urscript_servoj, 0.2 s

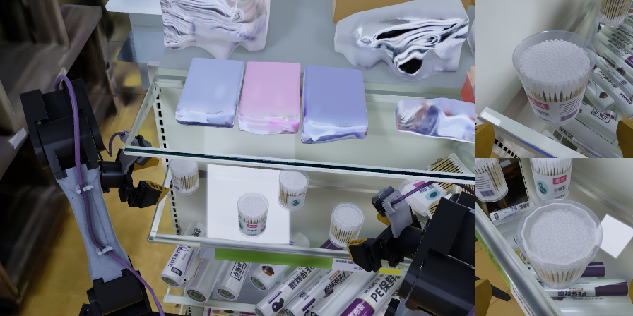R joints -26 69 18 -16 -56 -63, 229 -188 72, 56 66 -51, 76 -65 -1, 91. L joints 31 117 60 -42 66 101, 337 258 56, 42 -82 -40, -89 -45 -1, 83. Camera -354 -2 846, 69 8 -71, 12 -99 0
servoj([-0.4539, 1.1994, 0.3080, -0.2867, -0.9854, -1.0985]) # right
rq_move(5) # right
servoj([0.5464, 2.0459, 1.0542, -0.7387, 1.1575, 1.7620]) # left
rq_move(28) # left

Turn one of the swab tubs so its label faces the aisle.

rq_move(3) # right
servoj([0.5191, 2.0778, 1.0999, -0.8216, 1.2037, 1.8070]) # left
rq_move(25) # left
